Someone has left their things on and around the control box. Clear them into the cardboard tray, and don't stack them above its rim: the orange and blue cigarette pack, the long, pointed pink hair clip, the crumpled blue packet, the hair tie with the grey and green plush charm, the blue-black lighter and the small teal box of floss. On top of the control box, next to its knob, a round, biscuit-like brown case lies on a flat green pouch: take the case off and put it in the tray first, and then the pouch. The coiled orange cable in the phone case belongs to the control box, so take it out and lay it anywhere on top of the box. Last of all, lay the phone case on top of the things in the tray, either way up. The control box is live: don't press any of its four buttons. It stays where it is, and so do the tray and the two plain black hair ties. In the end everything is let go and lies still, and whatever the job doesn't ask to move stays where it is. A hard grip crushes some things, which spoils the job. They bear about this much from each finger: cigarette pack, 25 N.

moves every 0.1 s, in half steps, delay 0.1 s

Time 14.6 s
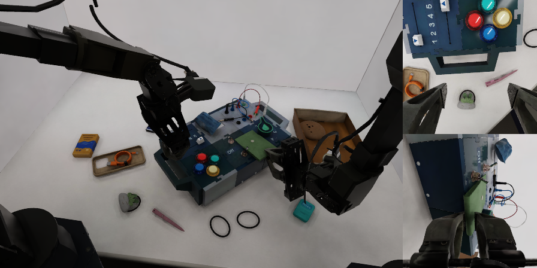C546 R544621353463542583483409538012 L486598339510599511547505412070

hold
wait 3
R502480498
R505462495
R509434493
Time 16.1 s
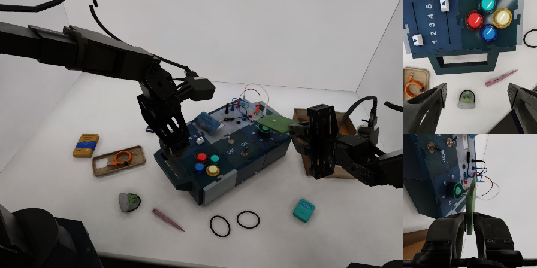C546 R558599355476547585484412544009 L486598339510599511547505412070

R653522555488550498491
R648536560488546500491
R642544563488542500491
R641548567488538502491
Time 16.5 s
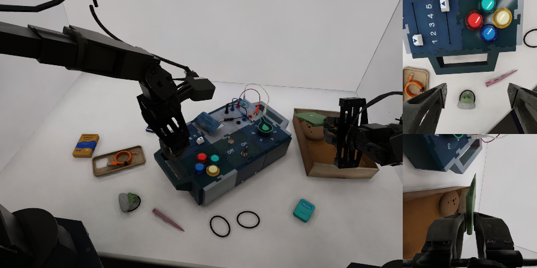C546 R583604364501554584498416554009 L486598339510599511547505412070

R637548569490536501491
R620556564490530501491
R601564556492524501491
R565576543488516504491
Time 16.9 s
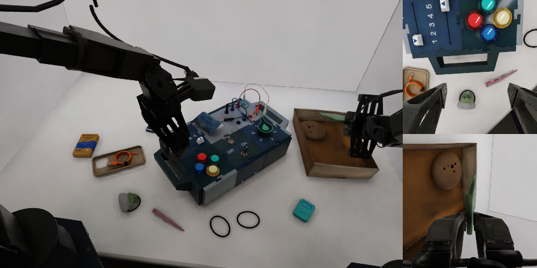C546 R604614375516560579510420559009 L486598339510599511547505412070

R539584531482510505491
R521570523482504505491
R515554518482504505491
R512534516488504502491
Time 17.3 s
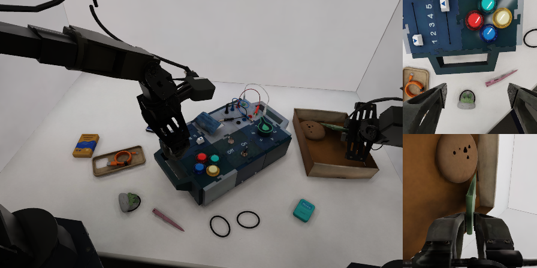C546 R610628380518568571516426566009 L486598339510599511547505412070

R510528511490502501491
R506522501492502503531
R505518495494502503530
R508506497498502500522
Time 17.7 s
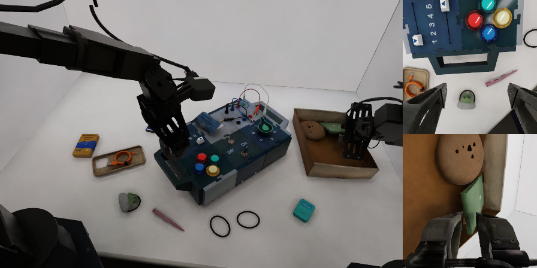C546 R610632382518572567517430569026 L486598339510599511547505412070

R508498503500502500505
R508496503
R508496503
R507496503
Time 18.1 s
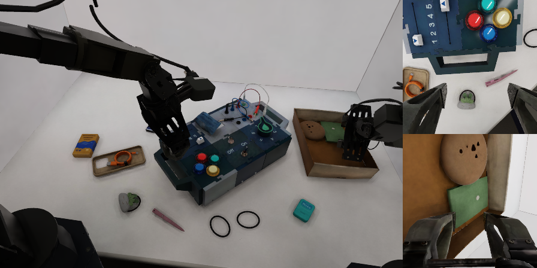C546 R610632382518572567518431570039 L486598339510599511547505412070

R507496503
R504498501
R504498499
R504498499
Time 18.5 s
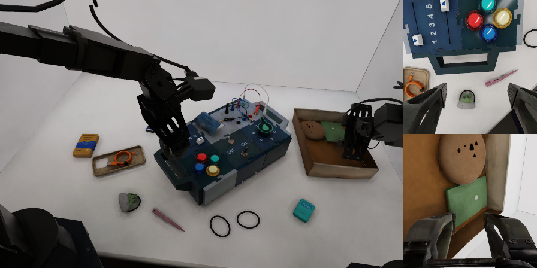C546 R610632382518572567518431570039 L486598339510599511547505412070

hold
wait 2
R496474484
R494448469
R483424454495496497500
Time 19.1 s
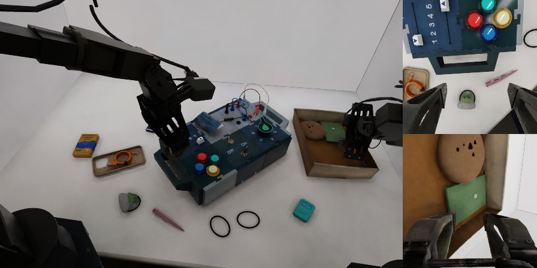C546 R610628380518572567518430569039 L486598339510599511547505412070

R475414451489490493500
R445434423470474488517
R417460397455458482517
R396490377445444482509
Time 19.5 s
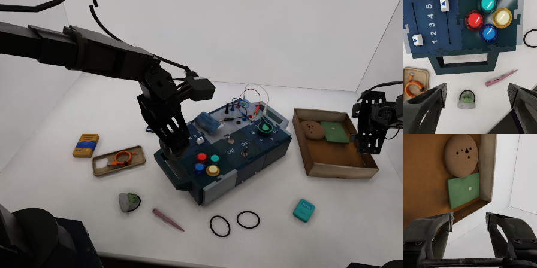C546 R606616371517577561509437577050 L486598339510599511547505412070

R391504372443438484500
R392520366442436488500
R394526366442434490500
R396530365444430492500
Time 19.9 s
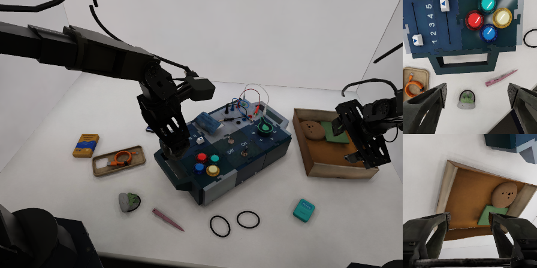C546 R588615350507593537471466590055 L486598339510599511547505412070

R398532367445426494500
R410536379451428495500
R422538390455432496500
R451558422467456497500
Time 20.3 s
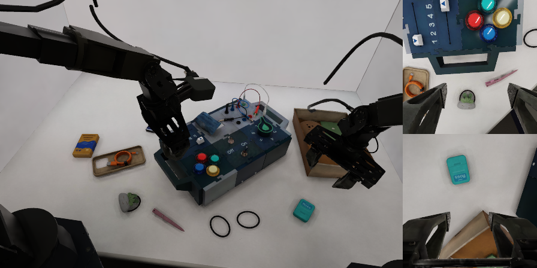C546 R572620331501599510433493574055 L486598339510599511547505412070

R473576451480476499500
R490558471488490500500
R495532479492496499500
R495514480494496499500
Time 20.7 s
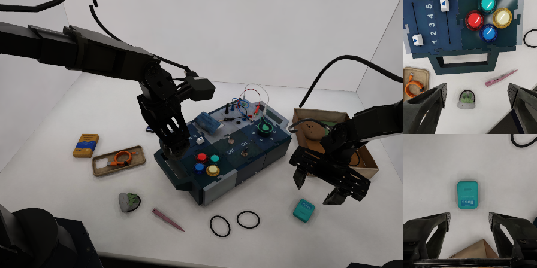C546 R567628325501600501423500564055 L486598339510599511547505412070

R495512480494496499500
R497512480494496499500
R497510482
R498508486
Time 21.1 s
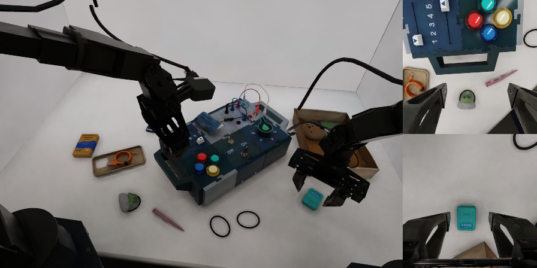C546 R567629324501600500423501563055 L486598339510599511547505412070

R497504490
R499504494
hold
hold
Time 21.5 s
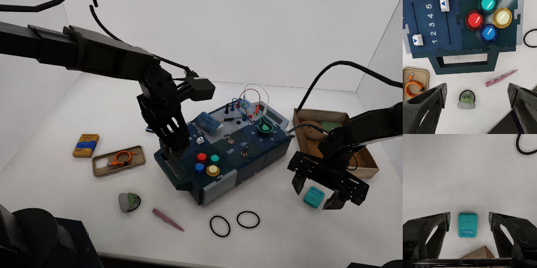C546 R567629323501600499422502563055 L486598339510599511547505412070

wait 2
R521504523500502500500
R543508544502504502500
R550524555502506502500
R546538552504508501500
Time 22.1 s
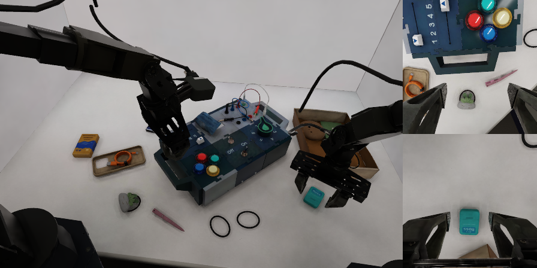C546 R571631325501600498422502562055 L486598339510599511547505412070

R525544537504506501500
R512544525
R505534518
R504524516
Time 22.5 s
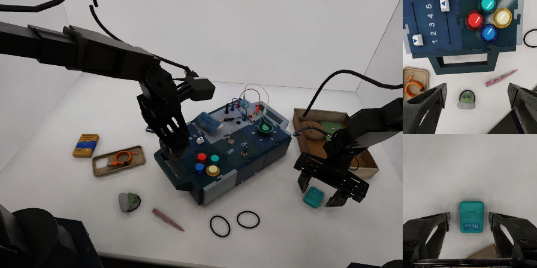C546 R574639329501600498423502564055 L486598339510599511547505412070

R504510516
R504502516
R506498513
R506498511
